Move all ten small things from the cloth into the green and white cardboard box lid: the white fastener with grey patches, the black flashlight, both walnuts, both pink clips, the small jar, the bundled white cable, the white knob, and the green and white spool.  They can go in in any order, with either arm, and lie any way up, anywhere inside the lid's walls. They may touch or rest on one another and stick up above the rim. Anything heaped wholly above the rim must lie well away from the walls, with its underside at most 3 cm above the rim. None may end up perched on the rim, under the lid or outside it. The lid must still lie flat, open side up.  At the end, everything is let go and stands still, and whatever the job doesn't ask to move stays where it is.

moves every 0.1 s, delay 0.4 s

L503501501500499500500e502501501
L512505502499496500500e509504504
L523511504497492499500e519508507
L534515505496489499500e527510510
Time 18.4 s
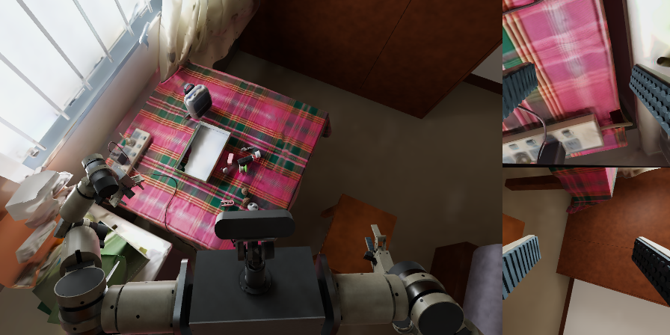C570 R612793296497538592498408538077e664734195 L388790327503600495432499427077e356749291

L545518505496487499500e536511512
L554519504496486500500e543512512
L560519501496484502500e550510512
L565517499496483503500e555508510
L568514497497484504500e559504507
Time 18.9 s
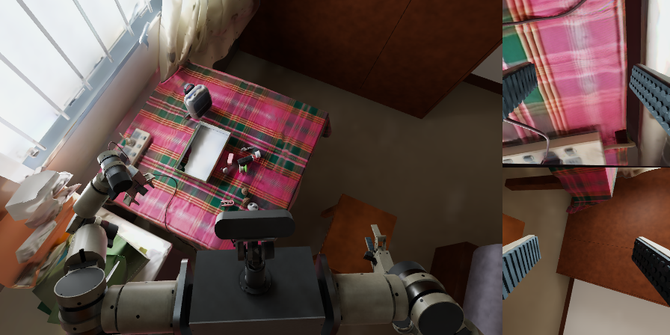C570 R612793296497538592498408538077e664734195 L400795329505600492444496417077e365752294

L569510495500484504500e560500504
L569505493502485505500e559497500
L566500492503486505500e558492498
L561496492504487504500e553490495
L554493491505488503500e547489493
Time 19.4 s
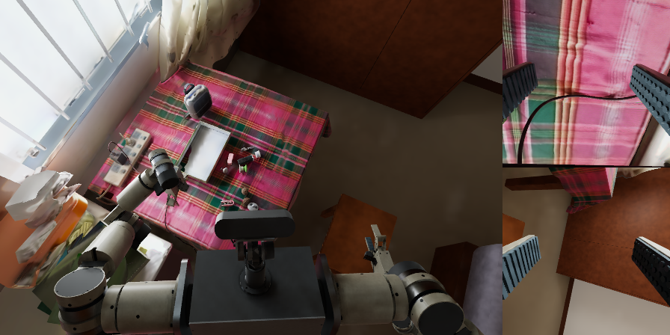C570 R612793296497538592498408538077e664734195 L434804330503599487473489404077e393756300

L546491492506489502500e539489492
L537490493505492502500e532489492
L527492495504494501500e524490494
L516495498503496500500e513494496
L505498499e505498499
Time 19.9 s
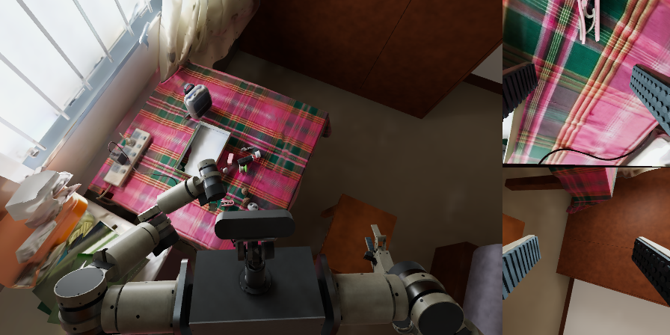C570 R612793296497538592498408538077e664734195 L466803327498600495501495400077e420752299

hold
hold
hold
hold
L501505500500500501460
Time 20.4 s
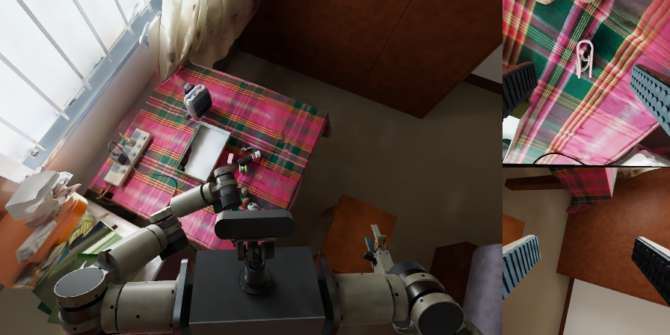C570 R612793296497538592498408538077e664734195 L476800325497600500509500400077e430749297

L501510500500500500460
L501511500500501500465
L501511500500501500483
L501509499e504507493
L500507499e505507493
L501506499
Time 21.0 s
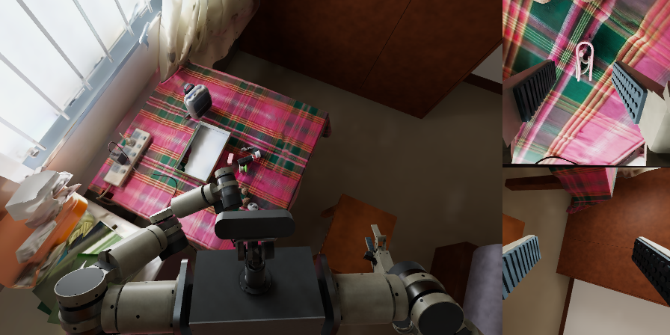C570 R612793296497538592498408538077e664734195 L477803325497600500509500400044e430750296

L500506500
L500506500
L500506500
L500506500
L499505500
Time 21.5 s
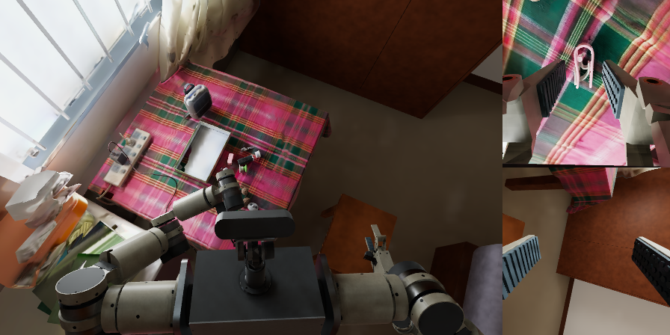C570 R612793296497538592498408538077e664734195 L477807325497600500508500400034e430752294

L499504500
L500504500
L500504500e504503495
L500503500e504503495
L501503499
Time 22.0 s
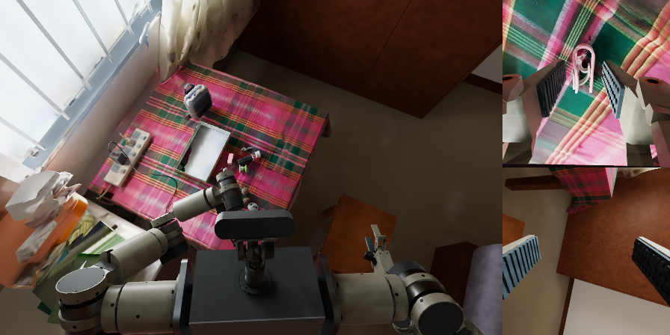C570 R612793296497538592498408538077e664734195 L477810325497600500508500400034e430754293

L500502500
L500502500
L500502500
L499503500
L500503500
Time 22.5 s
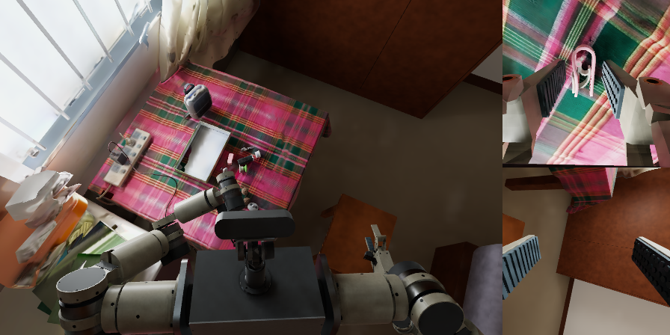C570 R612793296497538592498408538077e664734195 L477812325497600500508500400034e430755292

L500502500
L500502500
L500502500
L500502500
L500503500
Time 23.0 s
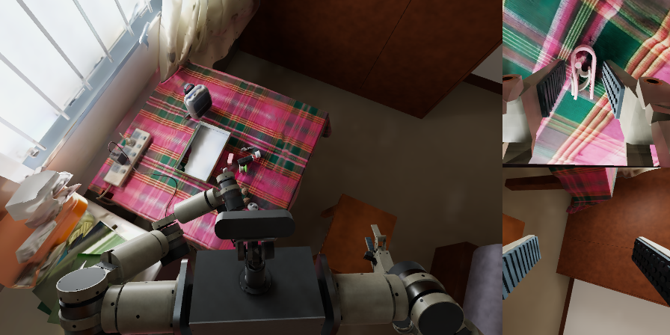C570 R612793296497538592498408538077e664734195 L477813325497600500508500400034e430756292

hold
hold
hold
hold
L500500500500500500467
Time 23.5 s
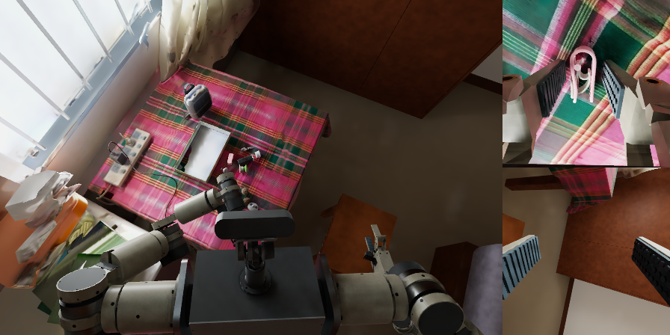C570 R612793296497538592498408538077e664734195 L477814325497600500508500400034e430756292

L500500500500500500467
L500500500500500500478
L500500500500500500481
L500500500500500500481
L500500500500500500481
L500494500
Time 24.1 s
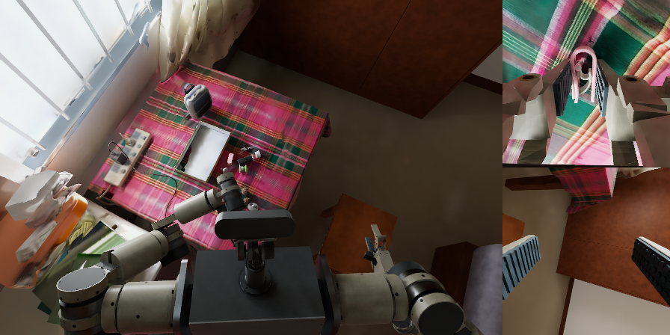C570 R612793296497538592498408538077e664734195 L477814325497600500508500400020e430756292

L500488500
L500485500
L500485500
L501486500
L501486500
L500486501
L500486501
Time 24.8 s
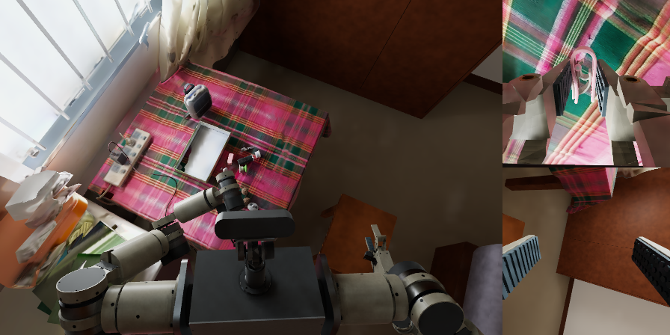C570 R612793296497538592498408538077e664734195 L477810325497600500508500400020e431754292

L501486500
L501486500
L500492500
L500497501
hold
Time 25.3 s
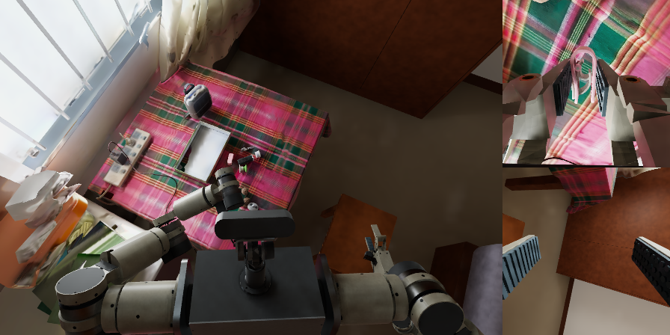C570 R612793296497538592498408538077e664734195 L477802325497600500508500400020e432751294

hold
hold
hold
L496502507e496500502
L484505526501500498490e486500507
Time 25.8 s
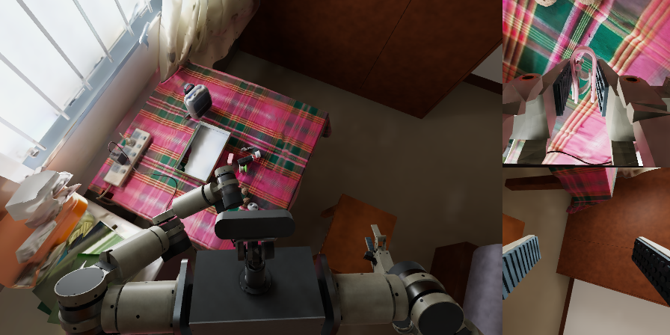C570 R612793296497538592498408538077e664734195 L477799325497600500508500400020e431749296

L468507549504500497490e474501513
L454506563506499497490e466500515
L447502565507499497490e465498514
L451498556507499498490e470497511
L466497536505499499490e481497507
L486498513e492498503
L497500502
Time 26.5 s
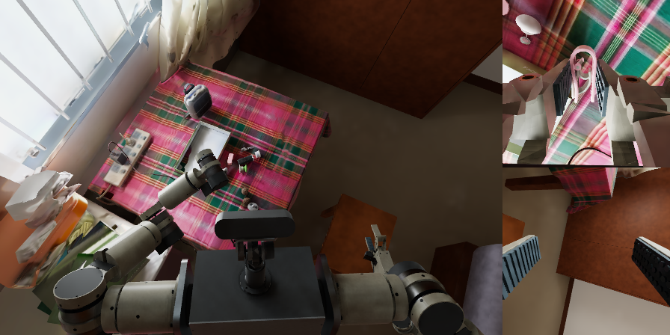C570 R612793296497538592498408538077e664734195 L461802347501600507508506401020e421749300

hold
hold
hold
L500504500
L500508500
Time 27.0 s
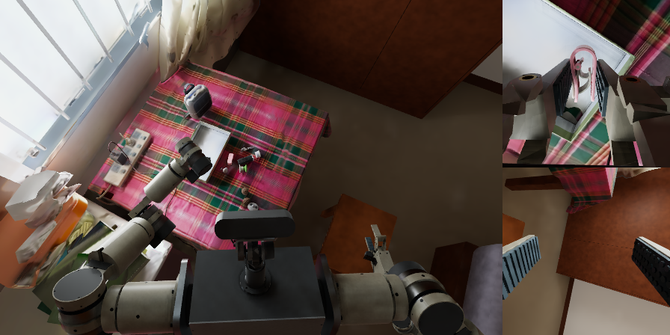C570 R612793296497538592498408538077e664734195 L449801359503599512509512401020e413749302

L500509500
L500509500
L500508500
L500507500
L500506500
L499505499
L499505499
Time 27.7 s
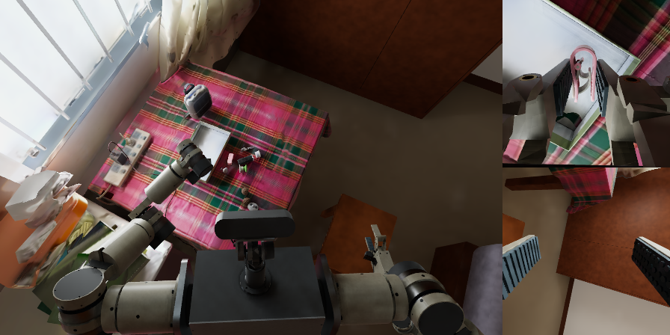C570 R612793296497538592498408538077e664734195 L449805359503599512509512401020e412750302

L500505500
L500504500
L500504500
L500503500
L500503500
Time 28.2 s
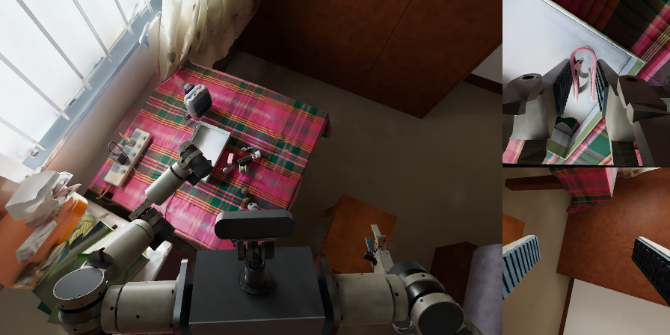C570 R612793296497538592498408538077e664734195 L449808359503599512509512401020e412752301

L500503500
L500503500
L500502500
L499502500
L499503500
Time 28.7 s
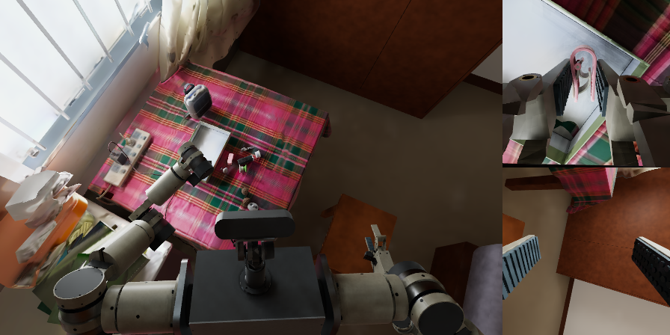C570 R612793296497538592498408538077e664734195 L449810359503599512509512401020e412752301

L500503500
L500502500
L500502500
L500503500
L500503500
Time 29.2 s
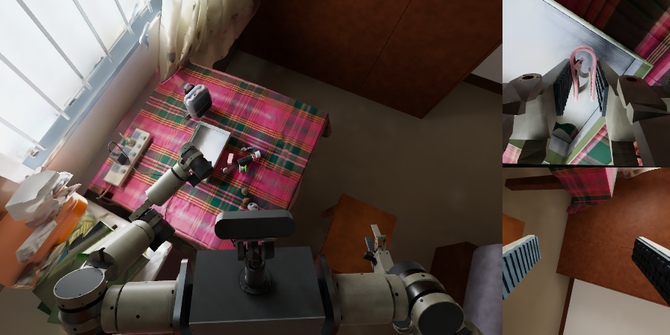C570 R612793296497538592498408538077e664734195 L449811359503599512509512401020e412753300

hold
hold
hold
hold
hold
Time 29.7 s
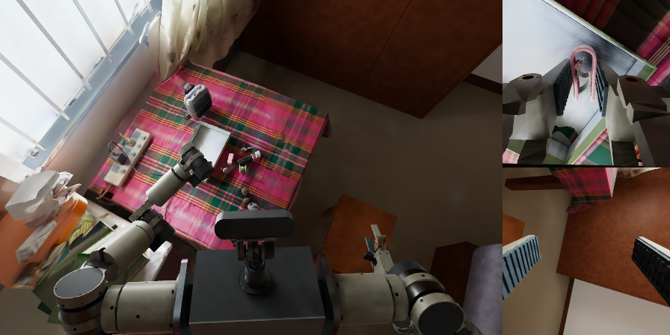C570 R612793296497538592498408538077e664734195 L449812359503599512509512401020e412753300

L500500500500500500514
L500500500500500500509
L500500500500500500507
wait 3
L500494500
L500488500
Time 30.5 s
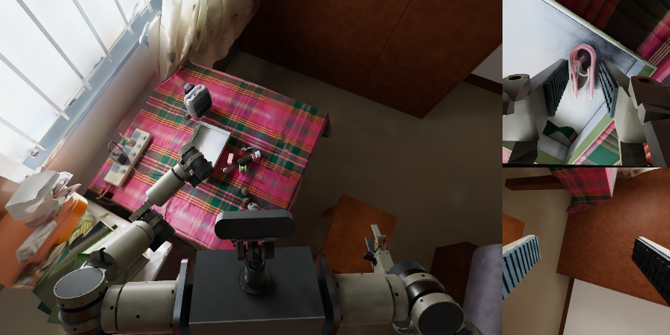C570 R612793296497538592498408538077e664734195 L449812359503599512509512401029e412753300

L500486500
L500486500
L501491500
L501491501
L500487500
L500486500
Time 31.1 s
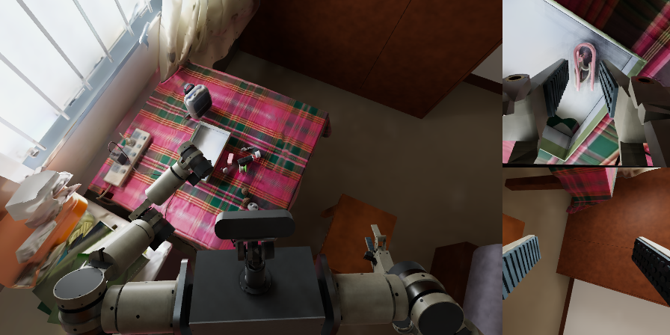C570 R612793296497538592498408538077e664734195 L449808359503599512509512401029e412751301

L501486501
L501490501
L500496500
hold
hold
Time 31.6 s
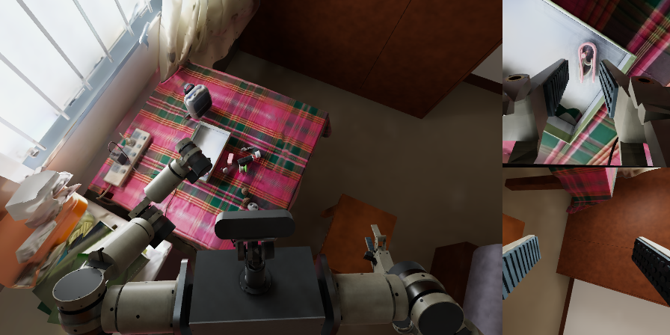C570 R612793296497538592498408538077e664734195 L449801359503599512508512401029e413749302

hold
L517503492499503499500e505500499
L557510468496511494500e518503494
L595514437493519490500e530506488
L607512415491523488500e535505484
L592506413491521490500e532503484
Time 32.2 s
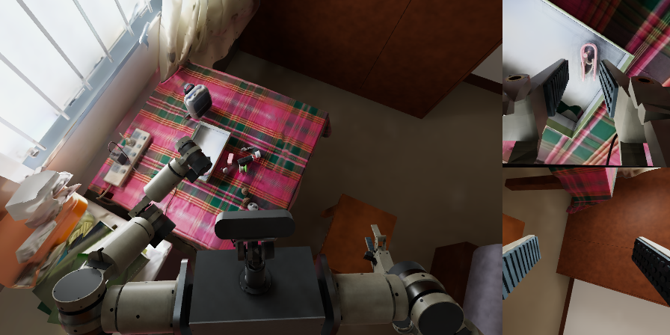C570 R612793296497538592498408538077e664734195 L451800359503599512508512401029e414748302

L556501439494513494500e521501489
L520500475498505497500e507501496
L504500496
hold
hold
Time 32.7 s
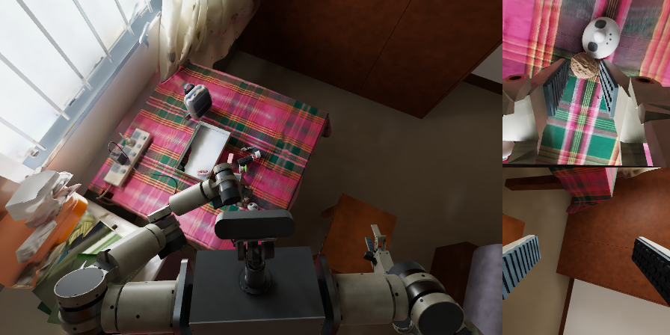C570 R612793296497538592498408538077e664734195 L497805324522597495476500403029e428749297

hold
L500500500500500500530
L500500500500500500530
L500500500500500500521
hold
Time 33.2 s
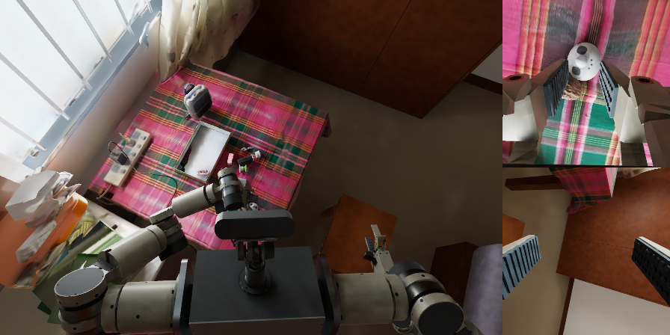C570 R612793296497538592498408538077e664734195 L500805321524597494474500404029e429750296

hold
hold
hold
L501504500
L502507499
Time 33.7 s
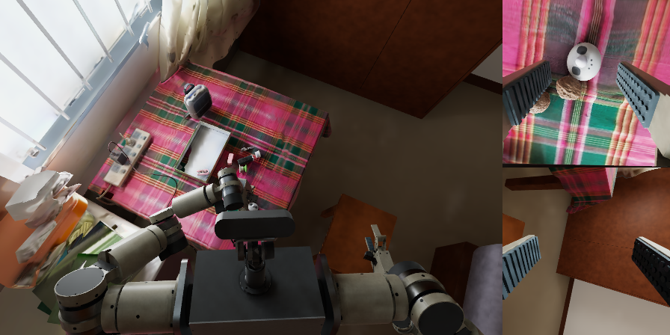C570 R612793296497538592498408538077e664734195 L500805321524597494474500404058e430750296

L502507499
L502507500e507506492
L502507499e508507491
L502506497
L501505499
L501505500
L501504500
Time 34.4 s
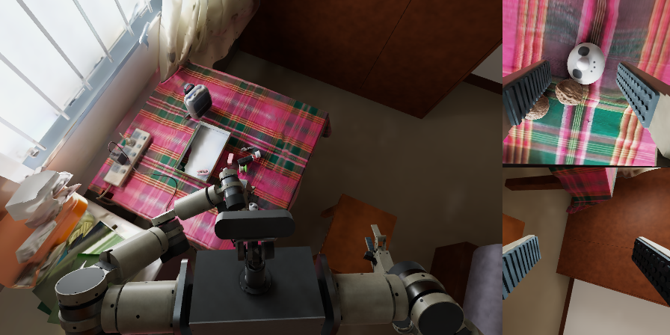C570 R612793296497538592498408538077e664734195 L501808321523597494474500404058e431751294

L501504500
L501504500
L501503499
L500503499
L500503500
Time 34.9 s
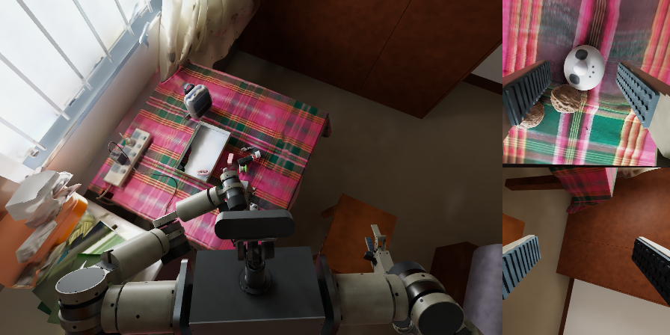C570 R612793296497538592498408538077e664734195 L502811321524597494474500404058e432753293

L500502500
L500502500
L501503500
L501503499
L500502499
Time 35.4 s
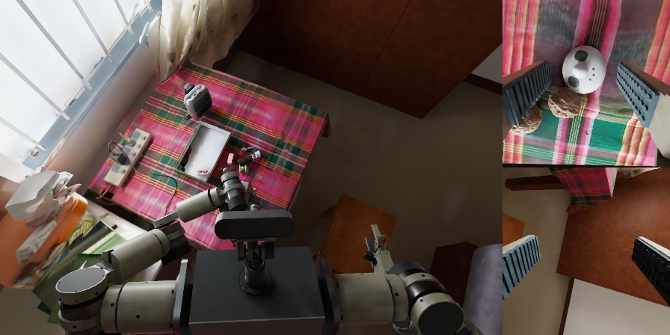C570 R612793296497538592498408538077e664734195 L502812321524597494474500404058e432753293

L500502500
L501502500
L501503500
L500503500
hold
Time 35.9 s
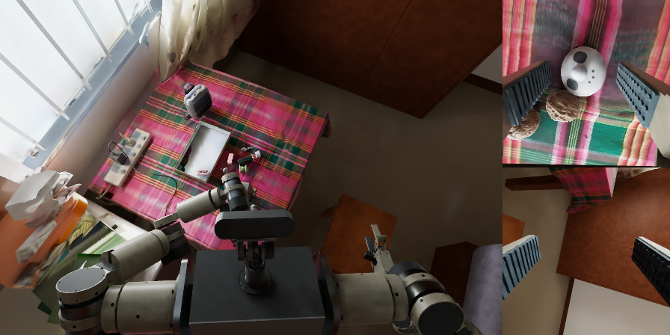C570 R612793296497538592498408538077e664734195 L502813320524597493474500404058e432754292

hold
hold
hold
hold
L500500500500500500460
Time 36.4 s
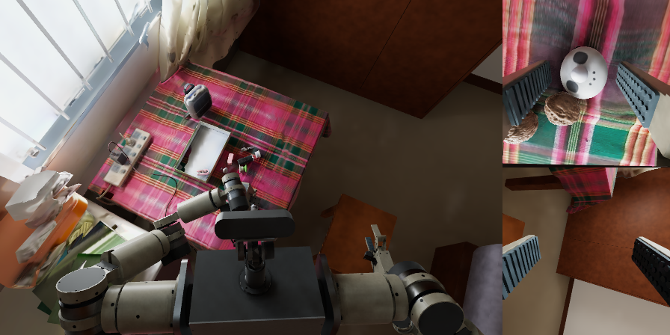C570 R612793296497538592498408538077e664734195 L502815320524597493474500404058e432754292

L500500500500500500460
L500500500500500500460
L500500500500500500462
L500500500500500500462
L500500500500500500462
L500494500
L500488500
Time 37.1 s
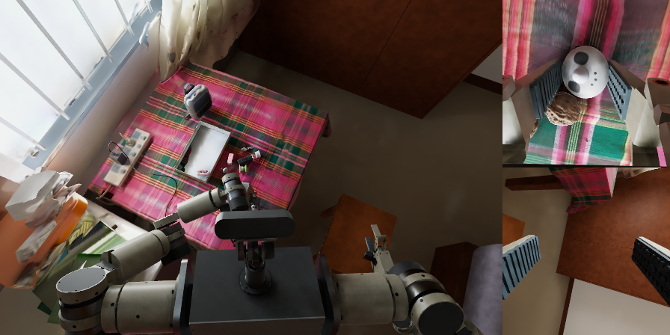C570 R612793296497538592498408538077e664734195 L503814320524597494474500404039e432754292

L501486500
L501486500
L500486500
L500485500
L501485500
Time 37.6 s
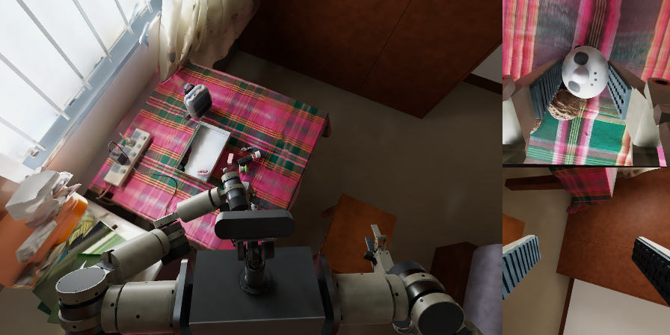C570 R612793296497538592498408538077e664734195 L502811320523597493473500404039e432752293

L501489501
L500495501
hold
hold
hold
